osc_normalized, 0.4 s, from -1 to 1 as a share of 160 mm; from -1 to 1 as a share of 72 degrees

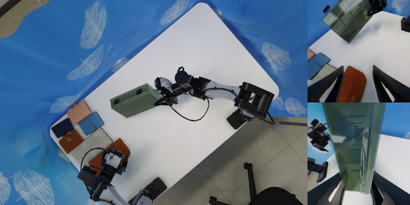R 320 -13 121, 27 90 -35, 75 -42 -50, 47. L 245 251 132, 29 -74 -61, -90 -43 8, 66. Camera 273 27 1459, 3 -2 -100, -64 -76 -1

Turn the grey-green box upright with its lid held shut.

[0.000, 0.001, -0.001, -0.178, -0.591, 0.230, 0.27, 0.001, -0.001, -0.003, 0.001, 0.002, -0.001, -0.34]
